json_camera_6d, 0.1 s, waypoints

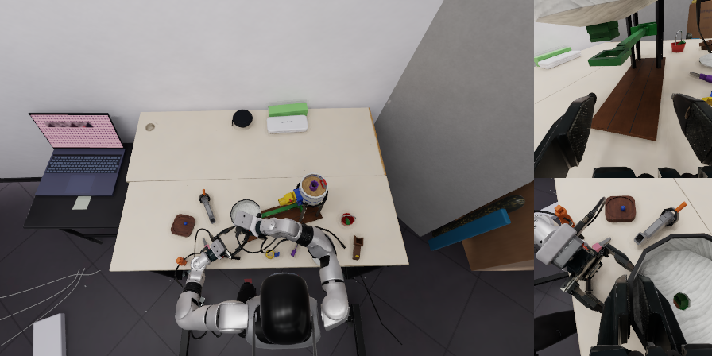R -102 177 963, -74 10 66, 26 -87 42, 9. L -111 224 1039, 80 -54 27, 60 77 -22, 70. Camera 1116, -1 -44 -90
{"right": {"position": [-0.102, 0.177, 0.963], "rotation": [-0.621, -0.479, -0.620, 0.256, -0.872, 0.418], "gripper": 0.009}, "left": {"position": [-0.111, 0.224, 1.039], "rotation": [0.085, -0.335, -0.938, 0.598, 0.771, -0.221], "gripper": 0.070}}

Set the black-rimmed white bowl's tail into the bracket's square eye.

{"right": {"position": [-0.098, 0.185, 0.974], "rotation": [-0.623, -0.462, -0.631, 0.225, -0.879, 0.421], "gripper": 0.000}, "left": {"position": [-0.111, 0.224, 1.039], "rotation": [0.083, -0.326, -0.942, 0.595, 0.774, -0.215], "gripper": 0.070}}
